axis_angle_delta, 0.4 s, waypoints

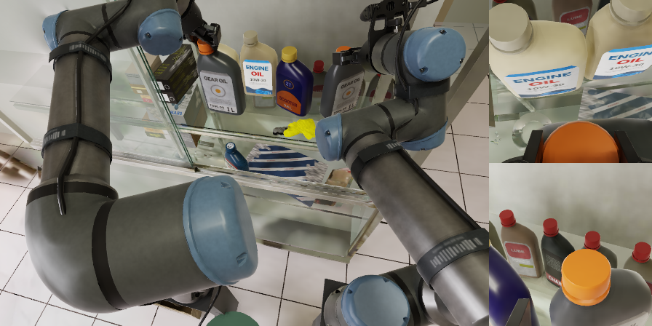R 525 -125 628, 76 30 -57, 37 -93 0, 76. L 504 254 639, 46 -7 -88, -14 -99 1, 45. Camera -131 -64 1102, 51 22 -83, 25 -96 -10

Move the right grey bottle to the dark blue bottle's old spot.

right position: 5.3 2.2 -4.1; rotation: 0.02 -0.09 -1.00 1.7; gripper: 7.6
left position: 0.0 0.0 0.0; gripper: 0.5
